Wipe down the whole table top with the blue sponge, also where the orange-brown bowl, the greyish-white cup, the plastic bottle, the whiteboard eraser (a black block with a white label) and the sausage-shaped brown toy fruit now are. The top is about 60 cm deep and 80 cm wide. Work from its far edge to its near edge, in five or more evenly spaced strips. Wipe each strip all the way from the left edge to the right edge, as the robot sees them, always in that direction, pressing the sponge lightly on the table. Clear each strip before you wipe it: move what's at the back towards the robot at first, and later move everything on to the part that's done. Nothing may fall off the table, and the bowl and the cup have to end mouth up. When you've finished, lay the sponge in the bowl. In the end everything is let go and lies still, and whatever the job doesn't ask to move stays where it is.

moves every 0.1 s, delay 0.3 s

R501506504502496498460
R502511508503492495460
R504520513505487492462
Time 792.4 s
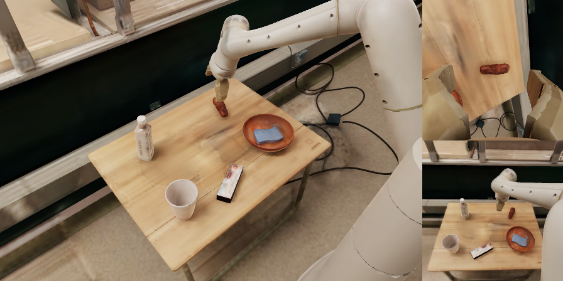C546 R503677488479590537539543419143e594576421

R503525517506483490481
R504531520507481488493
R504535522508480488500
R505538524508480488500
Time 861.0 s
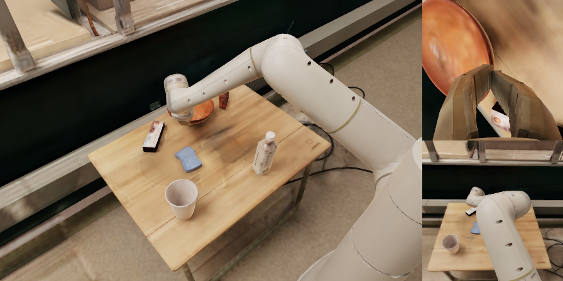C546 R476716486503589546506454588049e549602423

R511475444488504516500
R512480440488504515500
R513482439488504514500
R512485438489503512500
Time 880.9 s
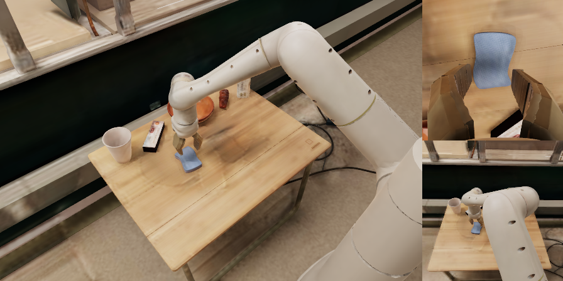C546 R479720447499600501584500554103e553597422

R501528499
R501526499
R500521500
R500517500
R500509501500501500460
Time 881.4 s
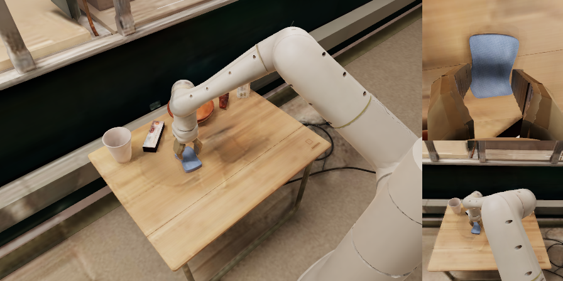C546 R479729446499600500584501554103e551601423

R500503500500501500460
R499500501501500500460
R499499501501500500460
R500499500500500500460
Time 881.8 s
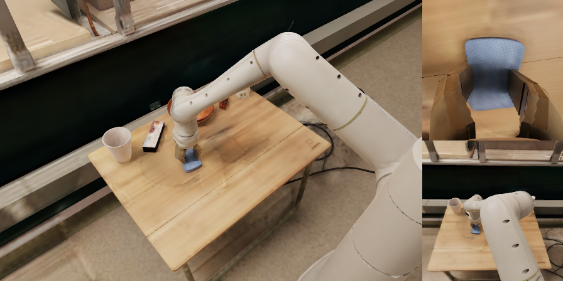C546 R479734446499600500584501554079e549604424

R500500500500500500460
R500500500500500500460
hold
R500491500
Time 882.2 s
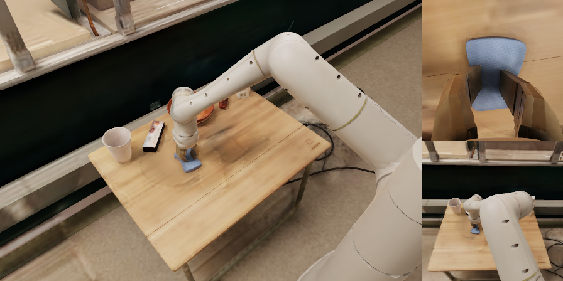C546 R479734446499600500585500553065e549604424

R500482500
R499475501
R499472500
R499482500
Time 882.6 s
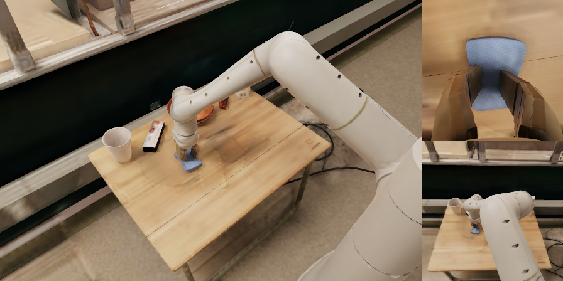C546 R479731446500600501585500553065e550602423

R499493500
hold
hold
hold
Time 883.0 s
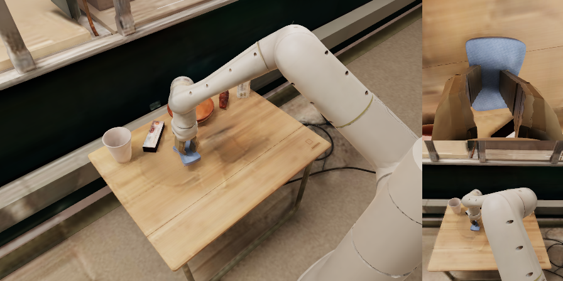C546 R479724446499600501585500553064e551598422

hold
R490501493500499500490
R480501487
R464503477500497500490
R456505471500496500490
R449506465500496500490
R446506464500496500490
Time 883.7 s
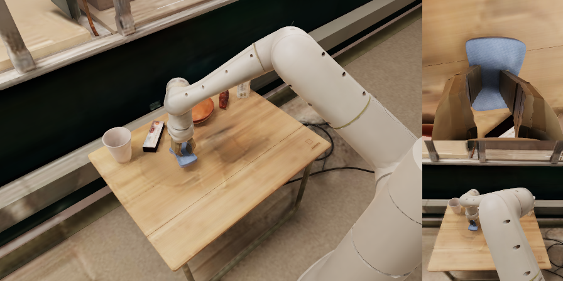C546 R474723443499600501584500554064e548600421

R444507463500496500490
R445508463500496500490
R446508463500496500490
R446508463500496499490
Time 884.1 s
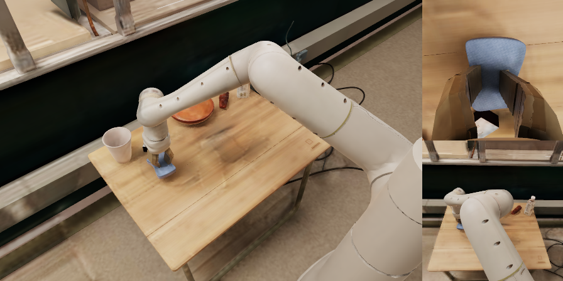C546 R450724429499600500581501559064e531608412

R451511466501496499490
R456515469501496500490
R472519479500497500490
R484522487
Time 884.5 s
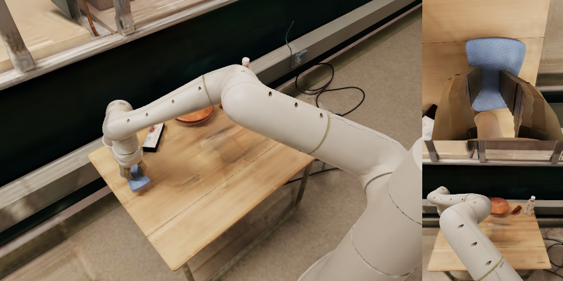C546 R431725417499600500578501562064e518619403

R494521495
R498518497
R499511499
R499505500
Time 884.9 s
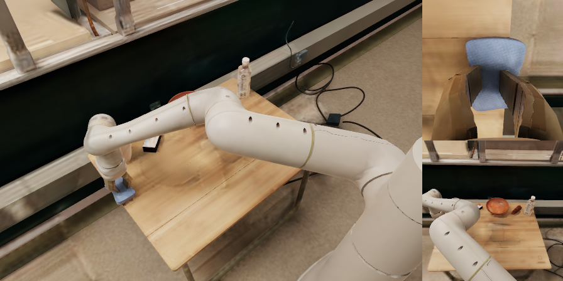C546 R421732409499600500576501565064e509630395

R500504500
R500504499
R500504499
R500503500
